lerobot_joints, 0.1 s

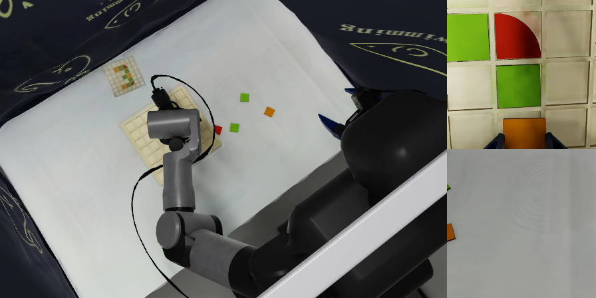R joints 47 -34 20 -140 17 26 -56, 244 -215 126, 80 13 -58, 13 -99 -4, 102. L joints -45 29 -35 -69 -138 -74 -119, 466 152 24, 20 -11 -97, -3 -99 10, 24. Camera 89 283 1415, 18 -14 -97, -60 -80 0
{"right_j1.pos": 46.6, "right_j2.pos": -33.8, "right_j3.pos": 20.2, "right_j4.pos": -140.4, "right_j5.pos": 16.7, "right_j6.pos": 26.3, "right_j7.pos": -56.0, "right_grip.pos": 100, "left_j1.pos": -44.7, "left_j2.pos": 28.6, "left_j3.pos": -35.3, "left_j4.pos": -68.7, "left_j5.pos": -138.3, "left_j6.pos": -73.8, "left_j7.pos": -119.5, "left_grip.pos": 23}

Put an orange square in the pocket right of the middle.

{"right_j1.pos": 46.6, "right_j2.pos": -33.8, "right_j3.pos": 20.2, "right_j4.pos": -140.4, "right_j5.pos": 16.7, "right_j6.pos": 26.3, "right_j7.pos": -56.0, "right_grip.pos": 100, "left_j1.pos": -45.0, "left_j2.pos": 28.2, "left_j3.pos": -35.4, "left_j4.pos": -67.1, "left_j5.pos": -138.3, "left_j6.pos": -73.0, "left_j7.pos": -118.6, "left_grip.pos": 21}
